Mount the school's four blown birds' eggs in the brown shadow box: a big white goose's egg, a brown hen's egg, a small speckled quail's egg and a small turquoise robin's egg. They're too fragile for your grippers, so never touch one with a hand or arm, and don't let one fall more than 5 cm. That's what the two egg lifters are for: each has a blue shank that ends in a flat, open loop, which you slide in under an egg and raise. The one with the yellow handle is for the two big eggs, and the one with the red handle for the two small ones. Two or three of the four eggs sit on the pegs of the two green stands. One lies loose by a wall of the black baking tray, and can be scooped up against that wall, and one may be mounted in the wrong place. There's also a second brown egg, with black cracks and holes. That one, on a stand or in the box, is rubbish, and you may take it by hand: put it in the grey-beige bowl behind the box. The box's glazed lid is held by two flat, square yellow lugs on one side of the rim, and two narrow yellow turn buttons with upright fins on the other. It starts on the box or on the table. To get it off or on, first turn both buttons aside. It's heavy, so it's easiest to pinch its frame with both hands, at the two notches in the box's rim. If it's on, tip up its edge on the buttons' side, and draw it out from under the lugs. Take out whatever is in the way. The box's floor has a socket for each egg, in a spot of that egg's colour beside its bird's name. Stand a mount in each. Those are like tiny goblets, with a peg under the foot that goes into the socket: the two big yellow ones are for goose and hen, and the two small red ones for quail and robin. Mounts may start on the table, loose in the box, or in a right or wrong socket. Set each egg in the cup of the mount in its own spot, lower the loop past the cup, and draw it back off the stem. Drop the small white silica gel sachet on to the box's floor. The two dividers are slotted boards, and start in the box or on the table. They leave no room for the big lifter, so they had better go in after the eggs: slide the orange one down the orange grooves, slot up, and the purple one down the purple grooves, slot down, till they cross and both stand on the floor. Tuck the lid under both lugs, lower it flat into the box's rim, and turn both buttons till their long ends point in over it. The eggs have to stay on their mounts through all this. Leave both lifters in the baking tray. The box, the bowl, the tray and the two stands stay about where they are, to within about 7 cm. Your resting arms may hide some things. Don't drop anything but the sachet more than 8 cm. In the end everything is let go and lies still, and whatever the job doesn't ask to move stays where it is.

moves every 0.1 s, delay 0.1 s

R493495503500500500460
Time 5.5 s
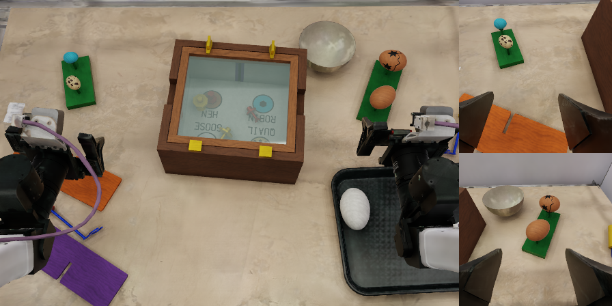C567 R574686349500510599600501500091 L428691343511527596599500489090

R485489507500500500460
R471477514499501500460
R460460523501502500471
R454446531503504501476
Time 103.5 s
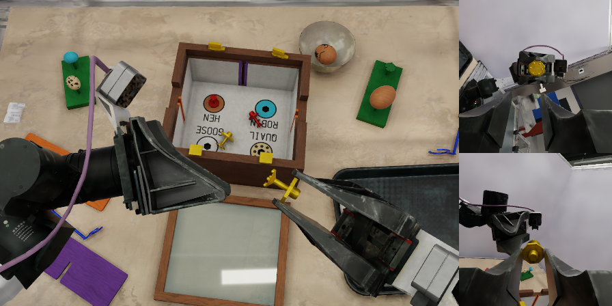C567 R515610287419449528551460576030 L498617292598484514491409460040

L510493498497501494500
L508495498498500495500
L506497500498499496500
L504498501498499497500
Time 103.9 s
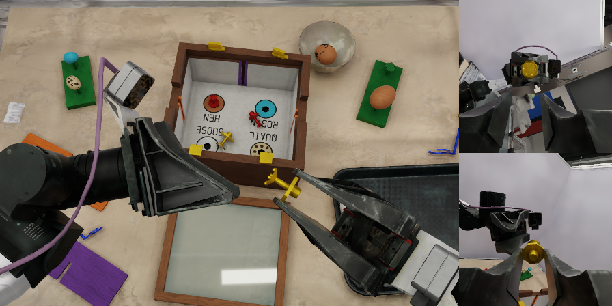C567 R515610287419448528552461576030 L500615290597480512486409462040

L503499502
L503501502
L503502502
L503502502
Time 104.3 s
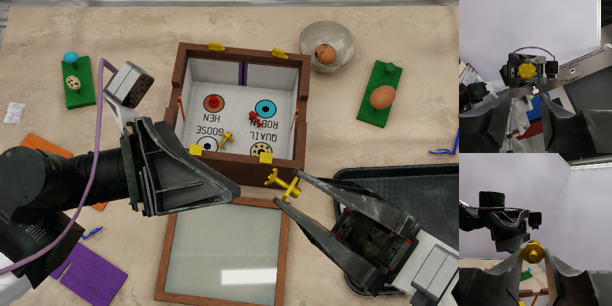C567 R515610287419448528552461576030 L501614290597478512484409462040

L502501501
hold
hold
hold
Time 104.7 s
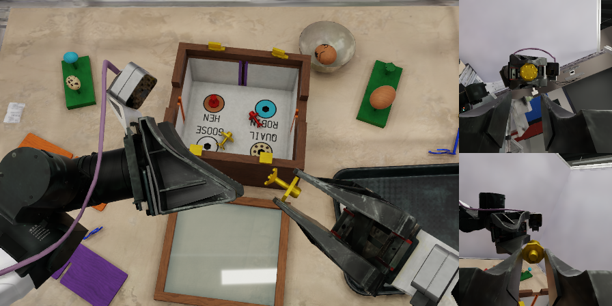C567 R515610287419448528552461576030 L501615291597478513484408463040

hold
L507498502
L513495503500501499500
L513494504
L513489505
L510481504503500496500
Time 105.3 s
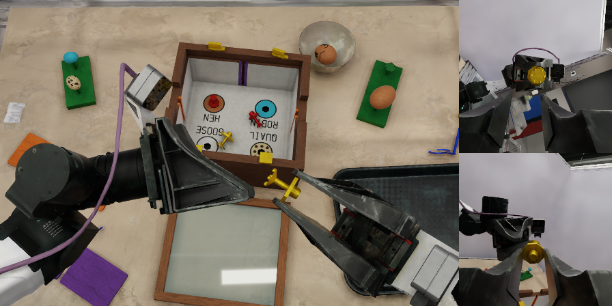C567 R515610287419448528552460576030 L505618292597480513485407467040

L510477502504500495500
L509479502504500496500
L508481502503499496500
L507481501504499497500
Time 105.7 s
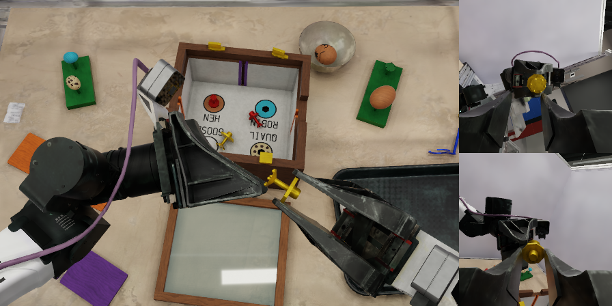C567 R515610287419448528552460576030 L509616293597479512484407467040

L508482501504499497500
L508483502504499497500
R498502501 L506485503503499498500
R497504500 L504487502503499498500
